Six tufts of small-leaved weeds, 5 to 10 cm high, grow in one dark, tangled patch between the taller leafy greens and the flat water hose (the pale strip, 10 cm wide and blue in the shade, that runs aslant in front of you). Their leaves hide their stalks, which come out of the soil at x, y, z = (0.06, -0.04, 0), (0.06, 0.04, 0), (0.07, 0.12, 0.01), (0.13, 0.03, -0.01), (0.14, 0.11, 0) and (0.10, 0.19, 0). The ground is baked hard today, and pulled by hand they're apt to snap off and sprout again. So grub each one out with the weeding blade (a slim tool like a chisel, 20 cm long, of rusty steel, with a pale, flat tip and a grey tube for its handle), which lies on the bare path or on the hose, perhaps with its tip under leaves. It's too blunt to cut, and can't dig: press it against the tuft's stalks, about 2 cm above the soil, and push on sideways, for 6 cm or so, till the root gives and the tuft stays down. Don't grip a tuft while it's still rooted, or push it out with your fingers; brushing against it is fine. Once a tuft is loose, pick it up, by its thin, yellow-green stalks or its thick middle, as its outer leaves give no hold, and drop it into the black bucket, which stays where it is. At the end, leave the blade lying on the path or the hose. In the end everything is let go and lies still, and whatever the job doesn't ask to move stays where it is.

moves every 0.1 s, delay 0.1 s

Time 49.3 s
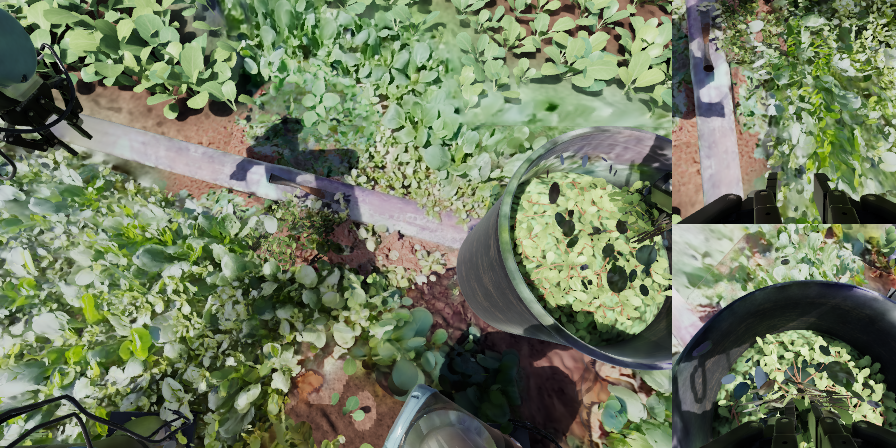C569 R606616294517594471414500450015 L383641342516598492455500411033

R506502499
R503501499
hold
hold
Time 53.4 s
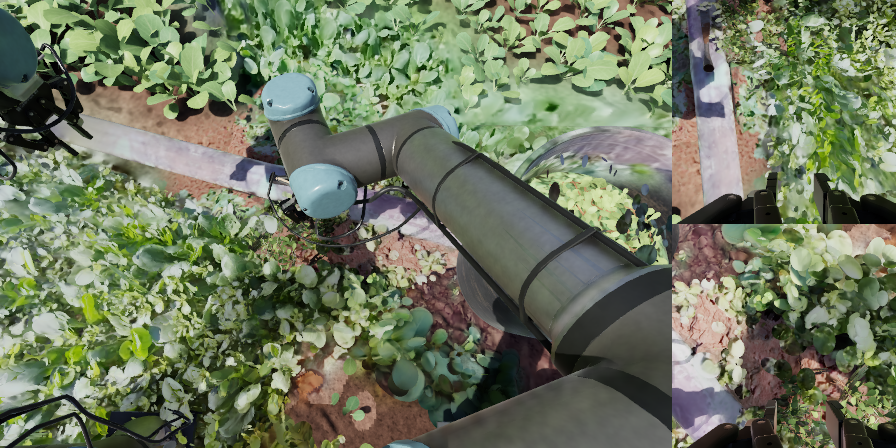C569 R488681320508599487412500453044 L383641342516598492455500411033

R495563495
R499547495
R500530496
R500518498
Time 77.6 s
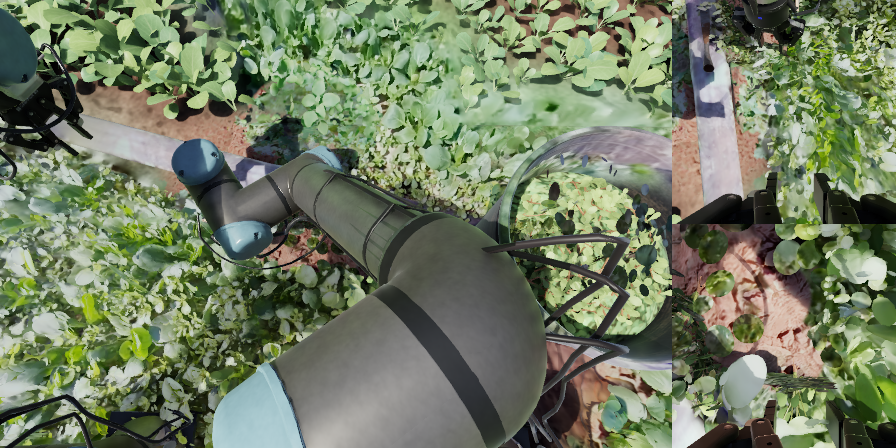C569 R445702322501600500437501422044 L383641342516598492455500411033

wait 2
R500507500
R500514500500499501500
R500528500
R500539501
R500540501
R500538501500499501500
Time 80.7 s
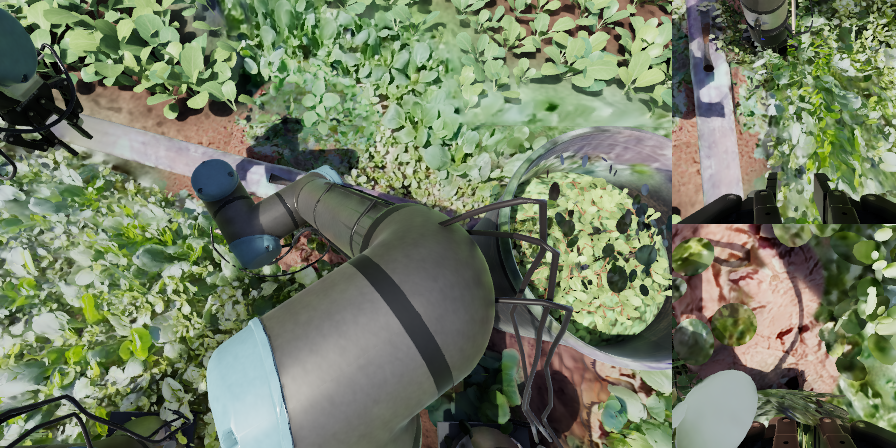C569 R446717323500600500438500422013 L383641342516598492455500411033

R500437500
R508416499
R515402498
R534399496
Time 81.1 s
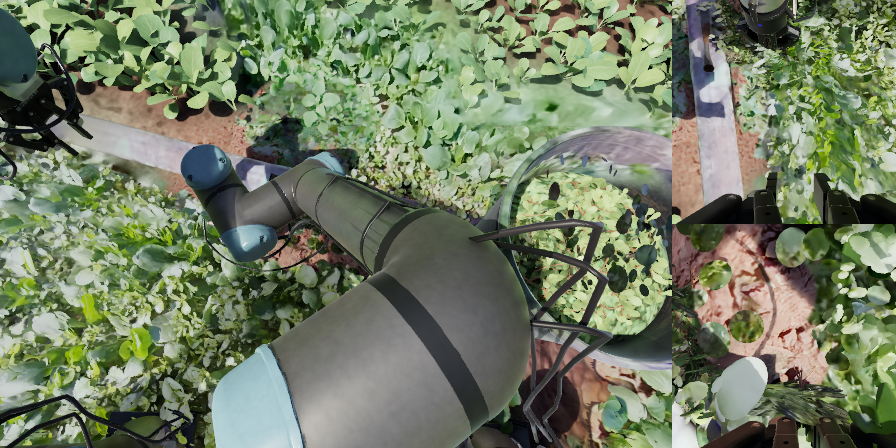C569 R446704323500600500438500422013 L383641342516598492455500411033

R550400494
R567408491
R580417488
R589423487
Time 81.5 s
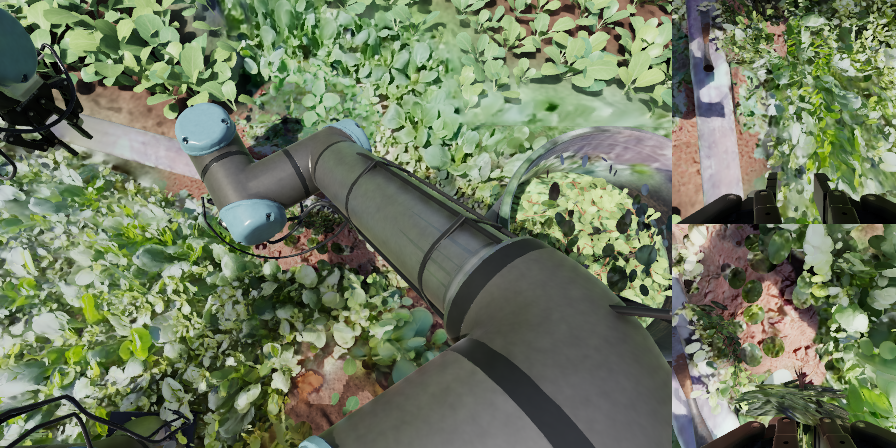C569 R456680322500600500438500422013 L383641342516598492455500411033

R593427486
R596430485
R597431485
R597431485
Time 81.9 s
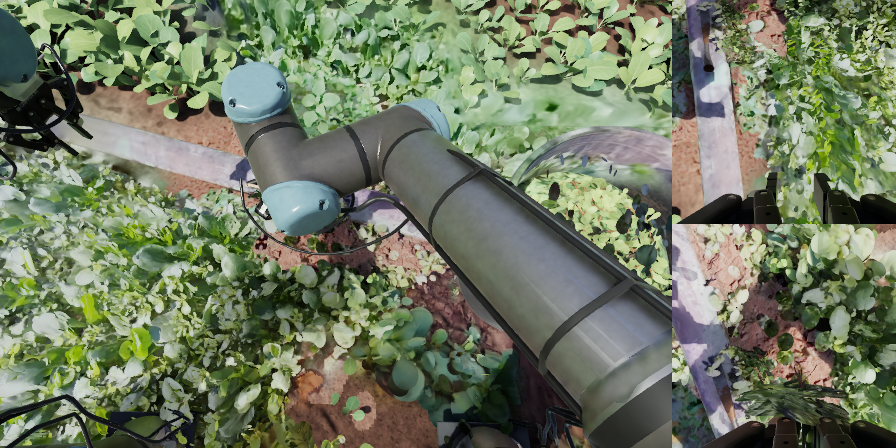C569 R478661319500600500438500422013 L383641342516598492455500411033

R597431485
R597431485
R597431485
R595431485
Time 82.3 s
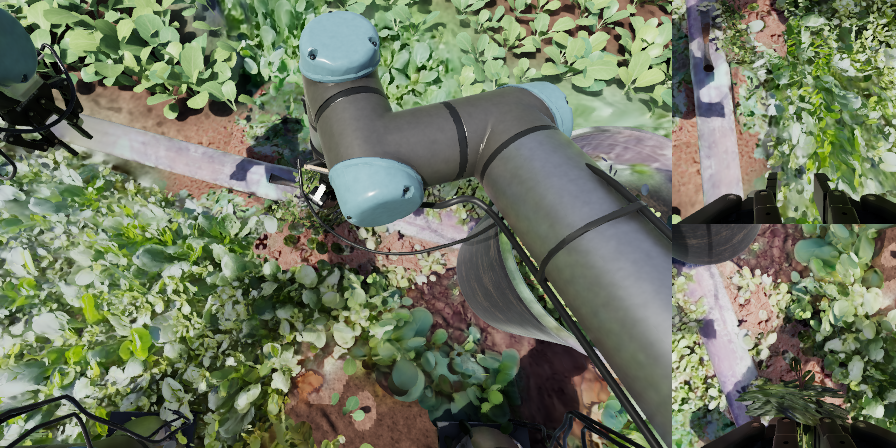C569 R502644317500600500438500422013 L383641342516598492455500411033

R593430485
R583433488
R575437489
R563445490
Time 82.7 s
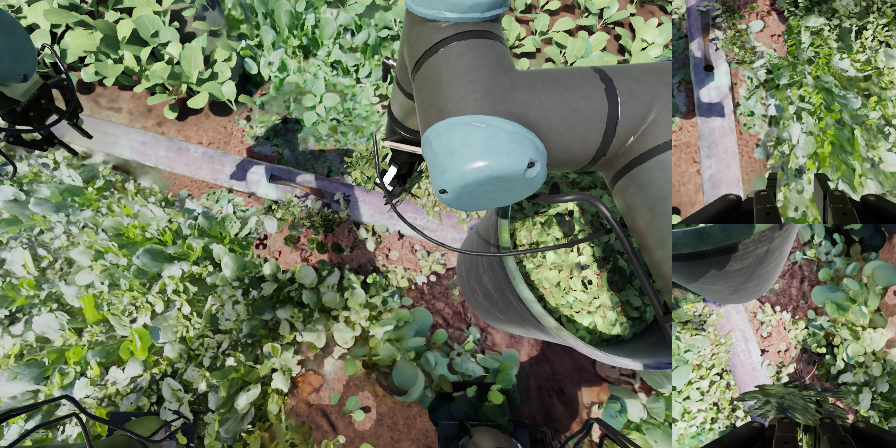C569 R524627314500600500438500422013 L383641342516598492455500411033

R555452492
R562456491
R573457490
R589469488
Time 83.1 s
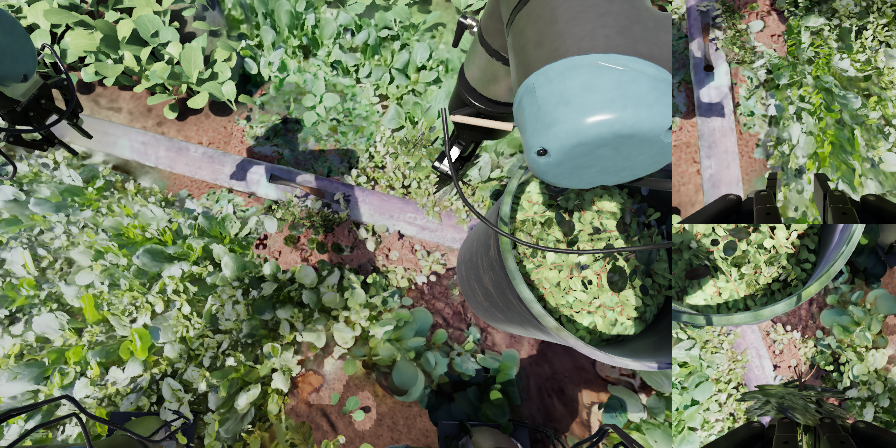C569 R539615311500600500438500422013 L383641342516598492455500411033

R601481486
R609496485
R613508485
R612517484
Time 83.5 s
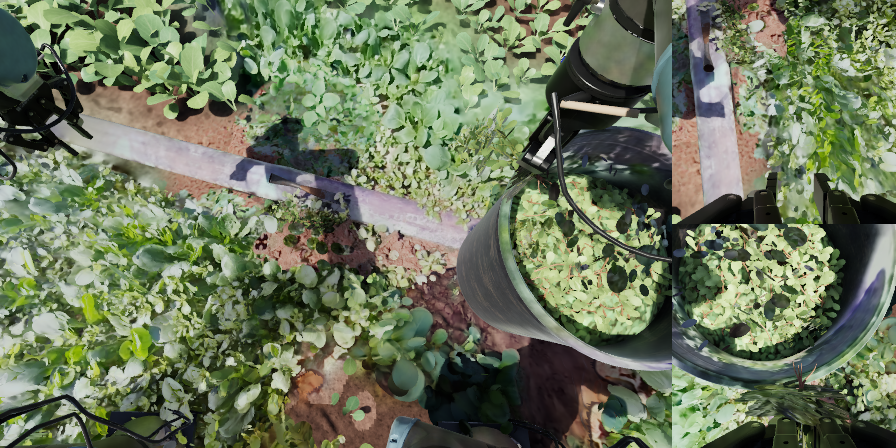C569 R562609309500600500438500422013 L383641342516598492455500411033

R610521485
R598521486
R586520487
R566516490
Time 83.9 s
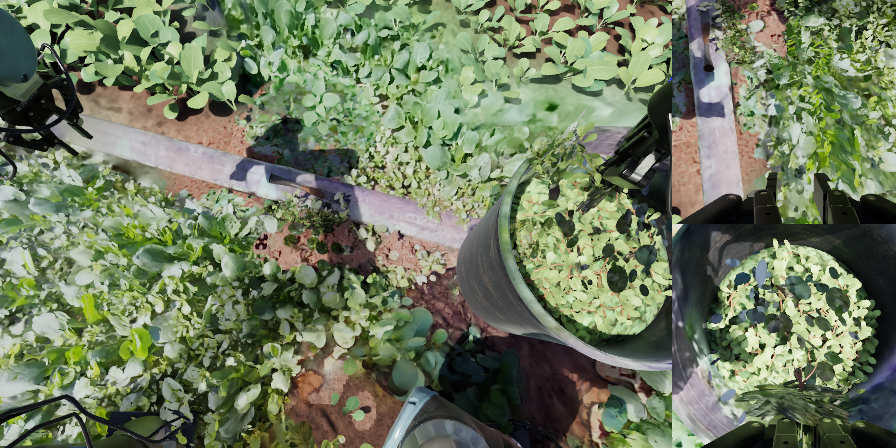C569 R588613306500600500438500422013 L383641342516598492455500411033

R549513492
R532509495
R519507497
R510505499
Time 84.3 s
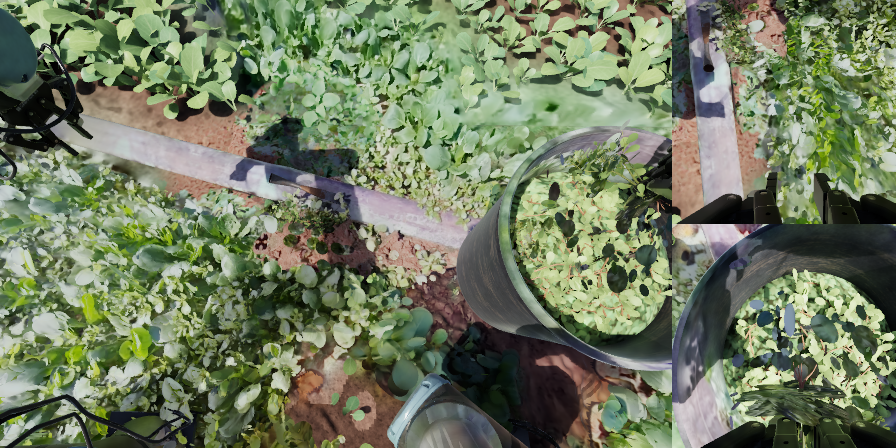C569 R601615304500600500438500422013 L383641342516598492455500411033

R505504499
R503503500
R501502500
R501502500
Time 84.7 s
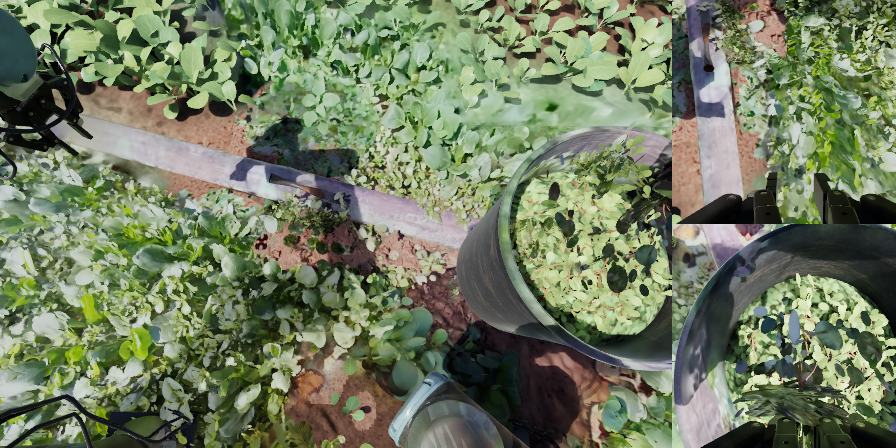C569 R603616303500600500438500422013 L383641342516598492455500411033

hold
hold
hold
hold
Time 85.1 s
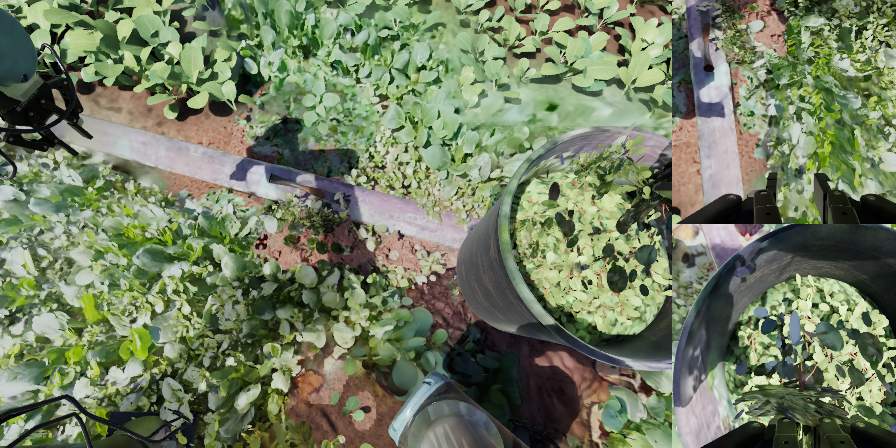C569 R603616303500600500438500422013 L383641342516598492455500411033

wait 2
R500499500500500500531
R500499500500500500531
R500499500500500500531
R500500500500500500531
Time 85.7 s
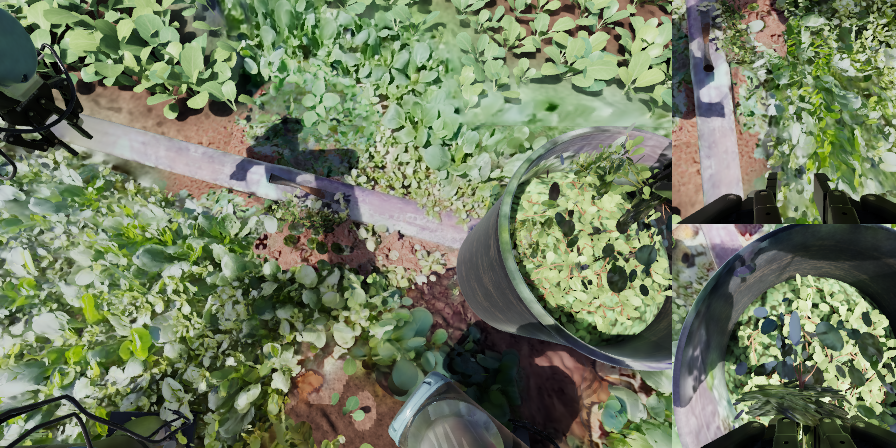C569 R603617303500600500438500422017 L383641342516598492455500411033

R491498502500500500523
R483496504500500500507
R460491510
R440486515
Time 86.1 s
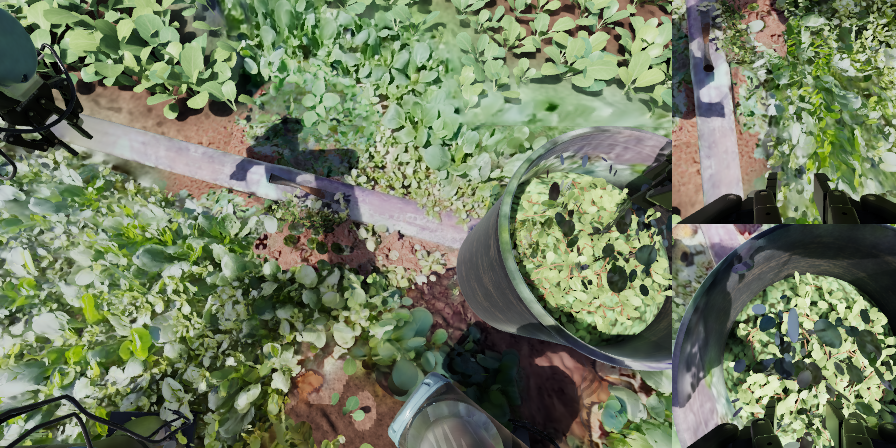C569 R602616304499600500438499422044 L383641342516598492455500411033

R419481521
R404478524
R394477526
R389479527
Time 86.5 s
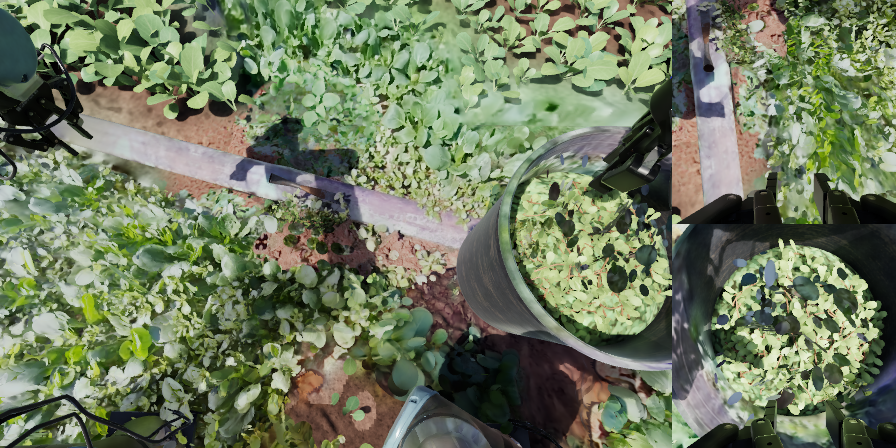C569 R584612309499600500438499422044 L383641342516598492455500411033

R389492527
R391503526
R406517523
R420526520
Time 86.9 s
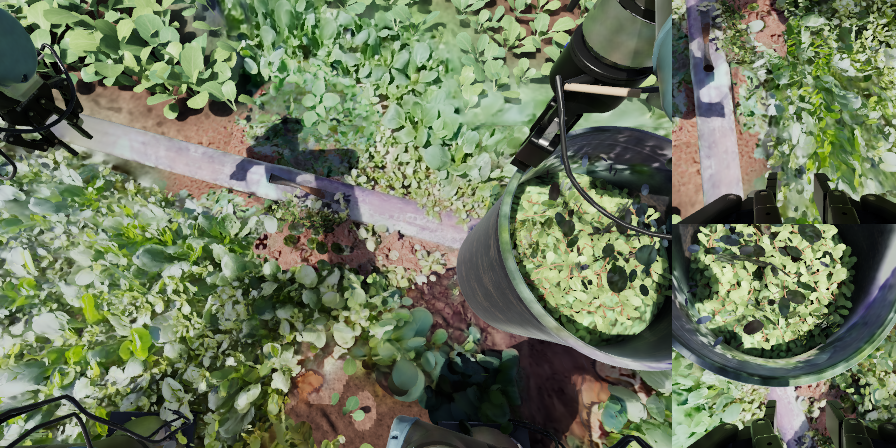C569 R558610315500600500438499422044 L383641342516598492455500411033

R432535516
R441541514
R437553515500498500500
R431563517500496500500
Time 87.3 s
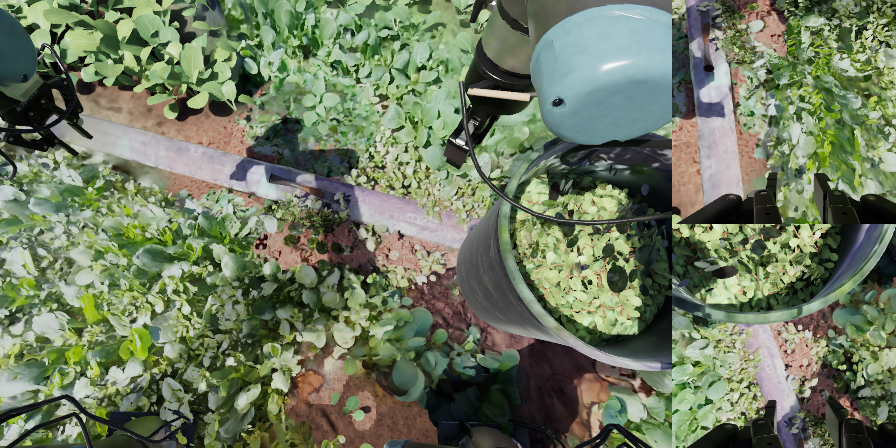C569 R541617320500600500438500421044 L383641342516598492455500411033

R423571519500493500500
R417576520500491500500
R413578520500489500500
R411579520500487500500
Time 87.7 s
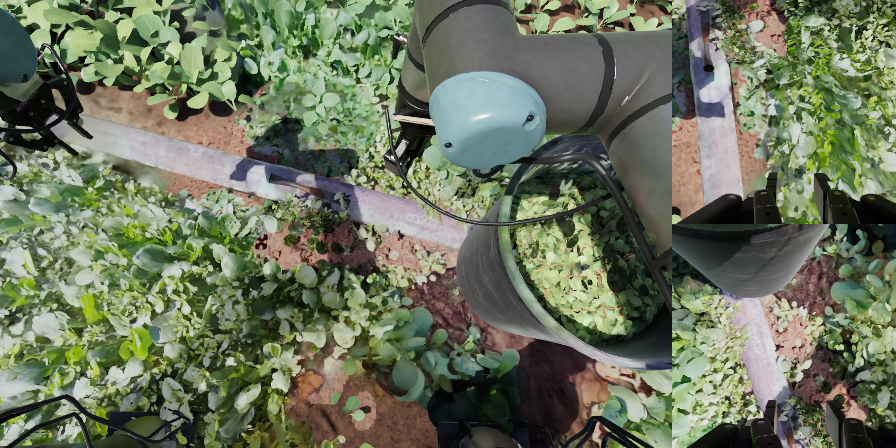C569 R523633324500600500442500419044 L383641342516598492455500411033

R410580520500486500500
R410580521500485500500
R410580521500485500500
R410580521500485500500
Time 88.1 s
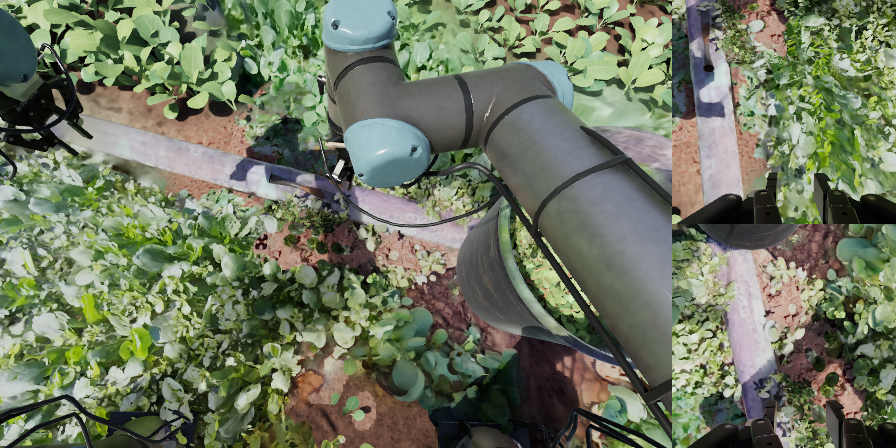C569 R502652330500600500452500412044 L383641342516598492455500411033

R412581521500486500500
R415584520500486500500
R428589517500489499500
R441593514500491499500
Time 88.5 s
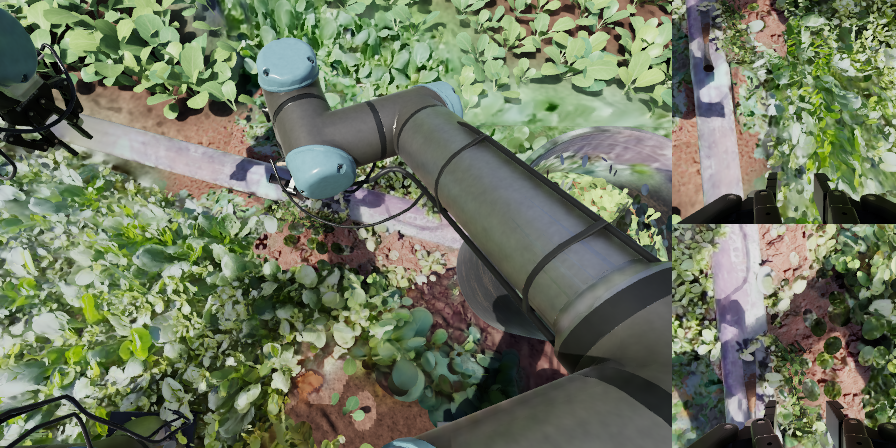C569 R481671335500600500463500407044 L383641342516598492455500411033

R461588509500494500500
R476582505500496500500
R487564502
R494550500
